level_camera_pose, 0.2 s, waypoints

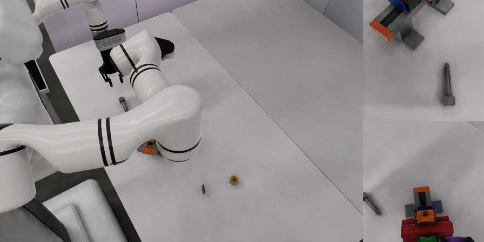R -58 721 563, 11 93 36, 94 1 -33, 26. L -243 860 782, 13 95 -29, -90 0 -43, 34. Camera 935, 0 82 57, 100 0 0
R485680391511593536594501467026 L439715446513595471410500457034

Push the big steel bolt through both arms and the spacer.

R484679391511592537595501470013
